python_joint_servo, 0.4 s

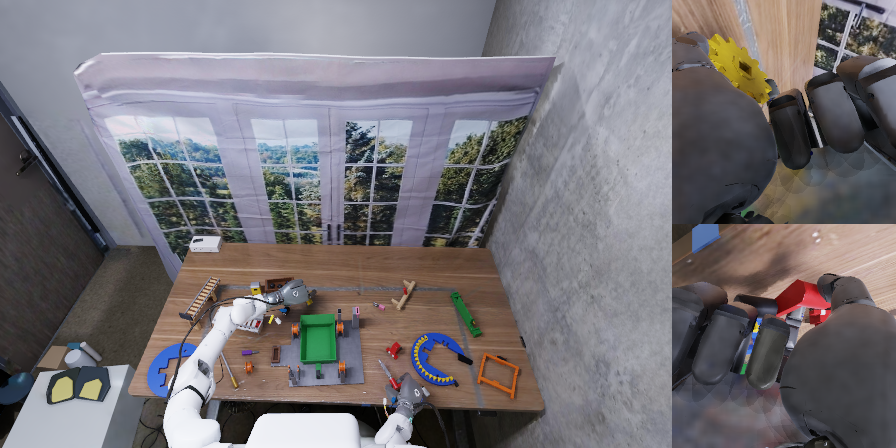R joints -99 -18 -20 -143 -45 -61 -13, 335 -238 45, 34 25 -91, -41 91 10, 16, tips -68 -149 224, -68 -174 226, -35 -148 128, -15 -150 123, 1 -156 117. L joints 15 34 48 -60 104 -28 38, 678 99 73, 67 -4 -74, 40 -83 40, 61, tips -63 136 222, -65 211 222, -27 155 120, -5 155 118, 13 161 109. Camera -129 -55 1312, 70 1 -71, 1 -100 -1
right.servo_j([-1.735, -0.315, -0.350, -2.502, -0.785, -1.064, -0.230])
right.gripper.move(0.016)
right.move_thumb(-0.068, -0.149, 0.224)
right.move_index(-0.068, -0.174, 0.226)
right.move_middle(-0.035, -0.148, 0.128)
right.move_ring(-0.015, -0.150, 0.123)
right.move_little(0.001, -0.156, 0.117)
left.servo_j([0.257, 0.587, 0.834, -1.047, 1.815, -0.488, 0.662])
left.gripper.move(0.061)
left.move_thumb(-0.063, 0.136, 0.222)
left.move_index(-0.065, 0.211, 0.222)
left.move_middle(-0.027, 0.155, 0.120)
left.move_ring(-0.005, 0.155, 0.118)
left.move_little(0.013, 0.161, 0.109)

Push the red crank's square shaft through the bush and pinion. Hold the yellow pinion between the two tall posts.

right.servo_j([-1.687, -0.502, -0.165, -2.545, -0.681, -0.926, -0.021])
right.gripper.move(0.000)
left.servo_j([0.333, 0.746, 0.648, -1.345, 1.549, -0.671, 0.333])
left.gripper.move(0.018)
left.move_index(-0.065, 0.210, 0.222)
